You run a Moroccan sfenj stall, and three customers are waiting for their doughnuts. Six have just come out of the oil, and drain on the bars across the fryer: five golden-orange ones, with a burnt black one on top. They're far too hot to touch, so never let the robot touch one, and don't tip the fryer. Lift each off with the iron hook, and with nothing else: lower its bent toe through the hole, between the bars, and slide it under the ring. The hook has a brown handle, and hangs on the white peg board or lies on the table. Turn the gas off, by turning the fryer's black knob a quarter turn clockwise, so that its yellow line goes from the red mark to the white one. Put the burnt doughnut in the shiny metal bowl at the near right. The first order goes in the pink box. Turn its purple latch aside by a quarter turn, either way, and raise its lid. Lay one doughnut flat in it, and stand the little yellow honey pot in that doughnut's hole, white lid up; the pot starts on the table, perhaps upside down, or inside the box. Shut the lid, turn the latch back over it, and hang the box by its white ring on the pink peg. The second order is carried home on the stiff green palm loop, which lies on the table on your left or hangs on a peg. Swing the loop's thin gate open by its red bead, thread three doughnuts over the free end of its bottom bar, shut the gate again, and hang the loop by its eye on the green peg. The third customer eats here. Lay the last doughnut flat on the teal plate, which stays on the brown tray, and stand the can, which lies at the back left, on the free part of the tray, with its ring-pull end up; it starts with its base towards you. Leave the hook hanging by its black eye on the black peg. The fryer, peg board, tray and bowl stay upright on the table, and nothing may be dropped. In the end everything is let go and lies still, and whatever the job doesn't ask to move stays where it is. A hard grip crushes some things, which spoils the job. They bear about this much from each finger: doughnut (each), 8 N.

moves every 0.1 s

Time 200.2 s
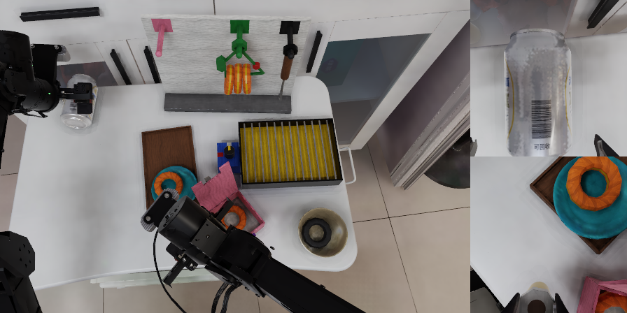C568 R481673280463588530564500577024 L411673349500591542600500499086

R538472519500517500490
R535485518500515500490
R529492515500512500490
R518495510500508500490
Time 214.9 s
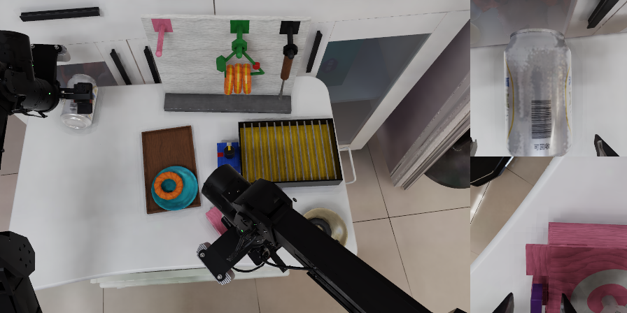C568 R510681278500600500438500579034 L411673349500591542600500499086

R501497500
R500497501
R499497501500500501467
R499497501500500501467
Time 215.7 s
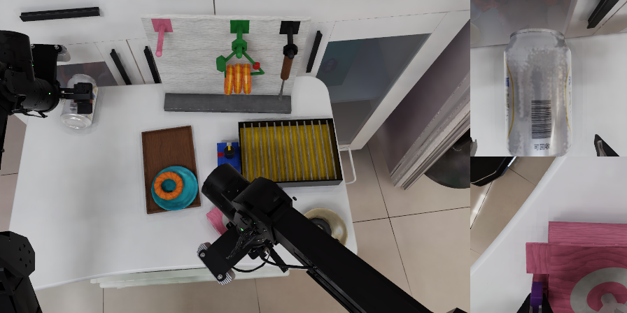C568 R510681278500600499439501579007 L411673349500591542600500499086

R499503500499500500495
R500508501498500499495
R500507500498508499495
R500506500498516498495
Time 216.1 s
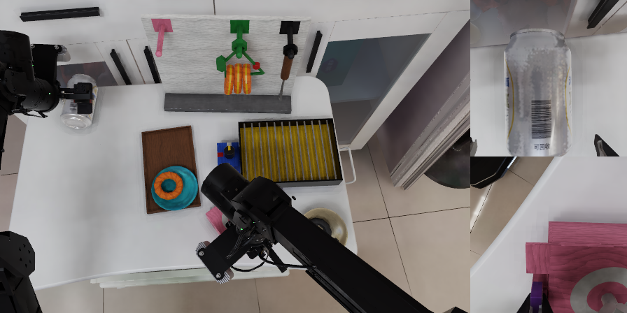C568 R510681278500600499442501582007 L411673349500591542600500499086

R500506499498522498495
R501507499499524498495
R501507499499524498495
R501507500499524498495
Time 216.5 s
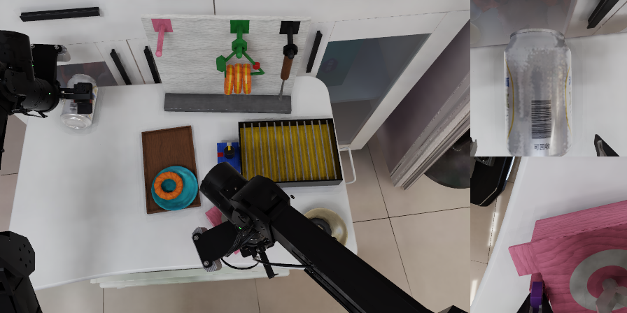C568 R510681278500600498464502593007 L411673349500591542600500499086

R502507500499524498495
R502507500499524498495
R501507500498524498495
R501507500498524498495
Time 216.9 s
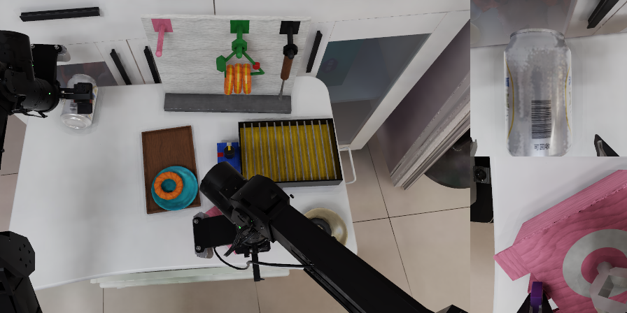C568 R510680278500600498495502600007 L411673349500591542600500499086

R501507499498524498495
R502507499499524498495
R502507499499524498495
R502507499499524498495
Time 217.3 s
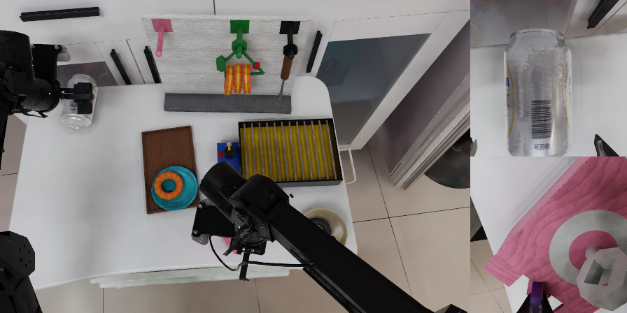C568 R510681278500600498520502598007 L411673349500591542600500499086

R501507499498524498494
R501507499498523498494
R502506499498523497494
R502507499499524497494
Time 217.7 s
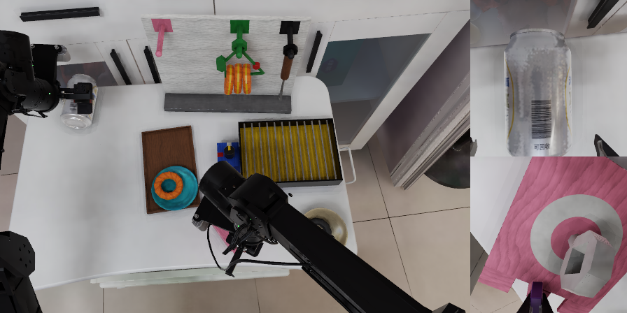C568 R510681278501600497550502587007 L411673349500591542600500499086

R502507499499524498494
R502506500499524498494
R502506500499523498494
R502506500499522497494
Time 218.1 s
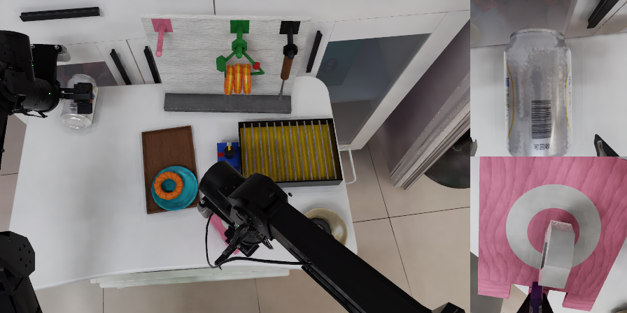C568 R510681277501600497572501570007 L411673349500591542600500499086

R502506500499515498494
R502506500499509498494
R502506500499504498516
R502506500499502498516
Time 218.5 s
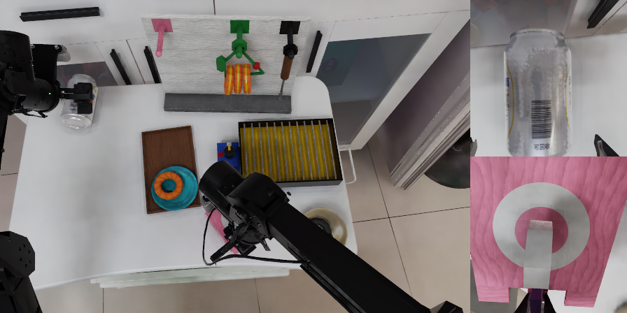C568 R510681277501600497578501562010 L411673349500591542600500499086

R502505500499501498512
R504505502501501497500
R504505502
R504504502
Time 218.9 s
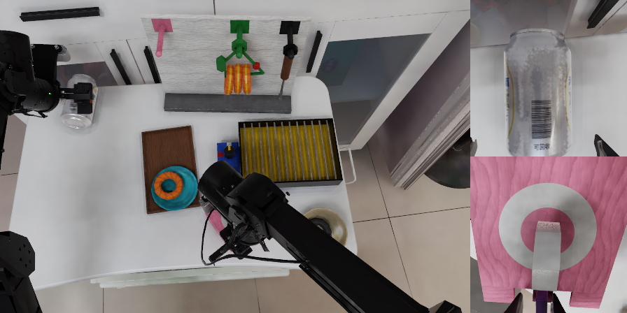C568 R509681277500600496579502562021 L411673349500591542600500499086

R504504502
R504488501500500498505
R504473501500500498505
R503476500
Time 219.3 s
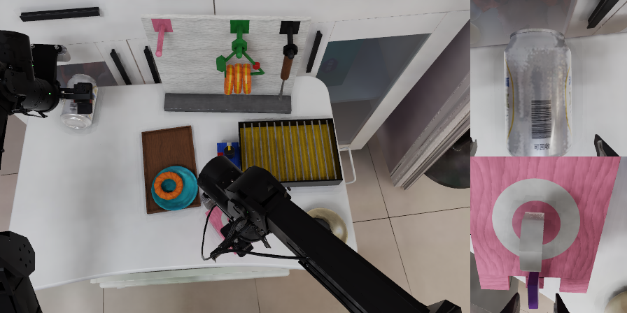C568 R510677278503600496579500561025 L411673349500591542600500499086

R500487498
R499495497
R498495498
R498496499
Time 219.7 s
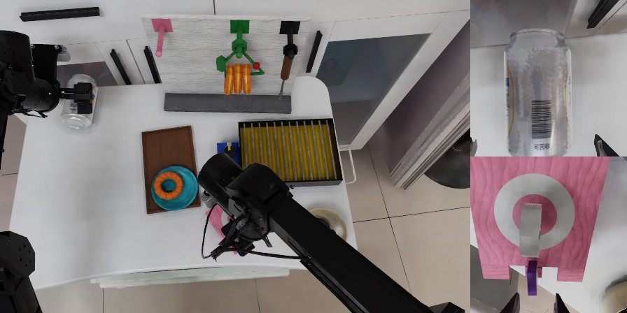C568 R511676278504600495579500561025 L411673349500591542600500499086

R498497499
R498497499
R499497499
R499498500
hold
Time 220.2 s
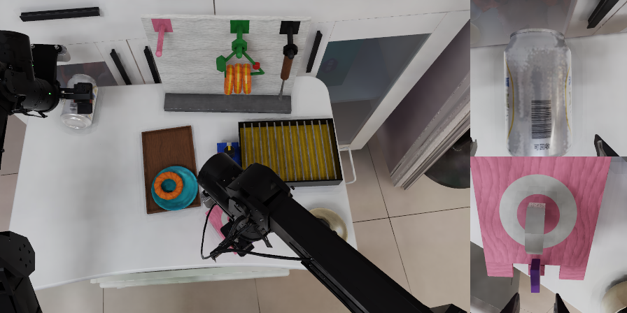C568 R510675277503600496579500561025 L411673349500591542600500499086

hold
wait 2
L501507503
L501513507500498500500
L501519509
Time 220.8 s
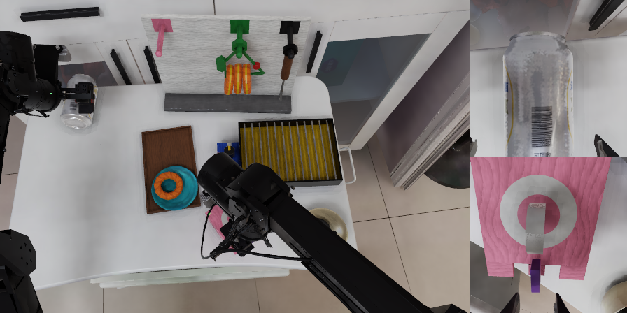C568 R510675277503600496579500561025 L411675350500590543600500499086

L500520509500497500500
L501512507
L500509506
L499510506
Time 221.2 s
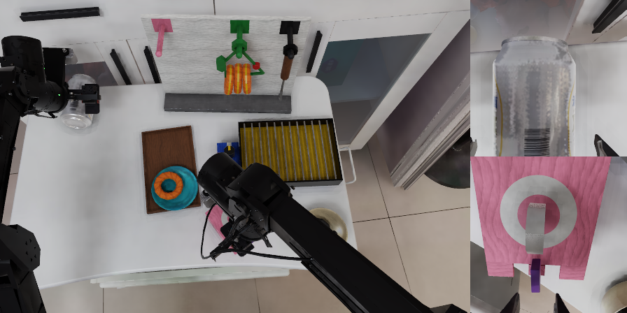C568 R510675278503600496579500561025 L412680353500590543600500501086

L499511505
L499509504
L499507504
L499508504
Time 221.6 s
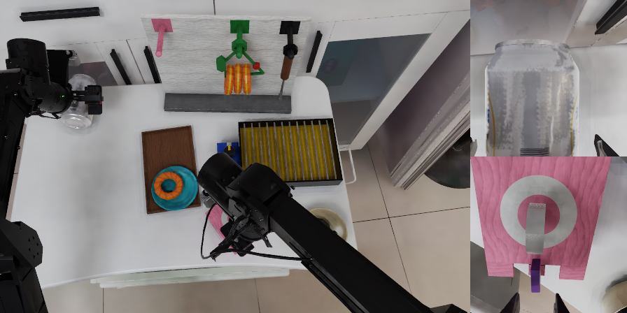C568 R510675278503600496579500561025 L412684354500591542600500501086

L499508504
L499507503
L500504503
L500503503
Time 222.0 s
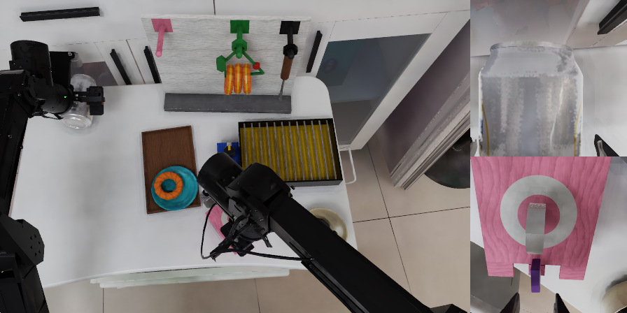C568 R510675278503600496579500561025 L412686355500591542600500501086

L499502502500500500460
L499500501500500500460
L500500500500500500460
L500500500500499500460
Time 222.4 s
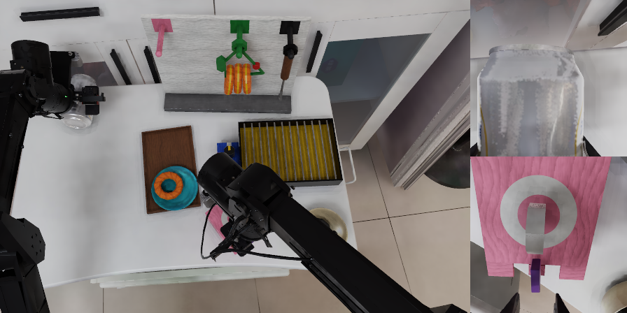C568 R510675278503600496579500561025 L412686355500591542600500501066

L499500500500499500460
L499500500500500500460
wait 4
L500491495
L501481490
L503480476500499500490
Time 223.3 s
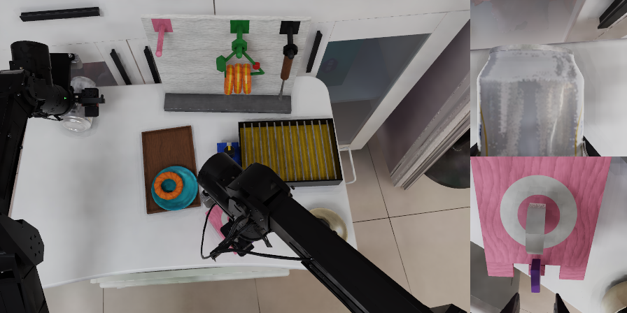C568 R510675278503600496579500561025 L412686352500592539600500501066

L505480468
L504478472505498501490
L504481476507498501490
L505486473506499501490
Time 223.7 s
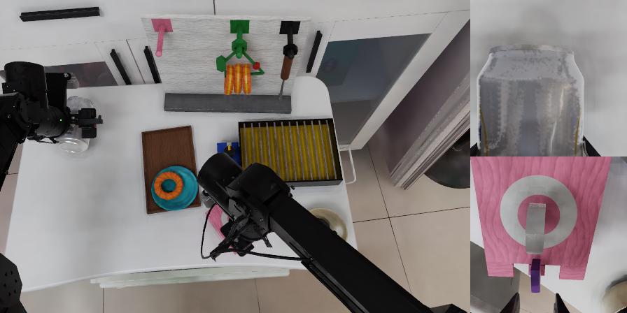C568 R510675278503600496579500561025 L413683339499593538600500503066

L506489472505499500490
L506489472506498500490
L505488472506498500490
L505489473506499500490
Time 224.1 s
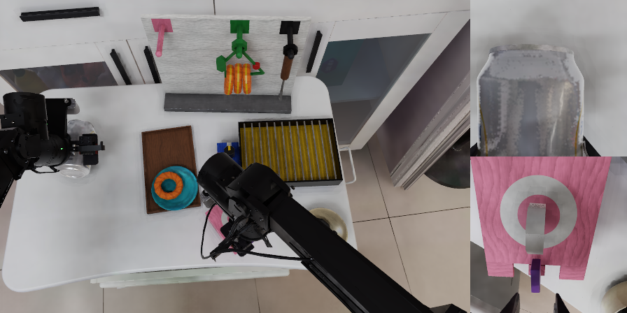C568 R510675278503600496579500561025 L417682322499593538600499505066

L505490473505499500490
L506491472505498501490
L506492471505498501490
L506493472505498500490
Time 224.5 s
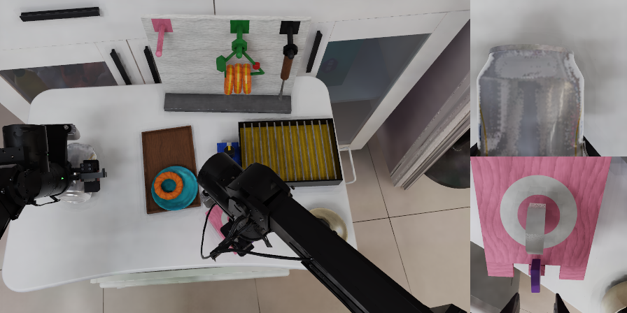C568 R510675278503600496579500561025 L420682308498592538600500506066

L504494476504499500490
L504494481504499500490
L503495485504499500490
L501495492504499500490
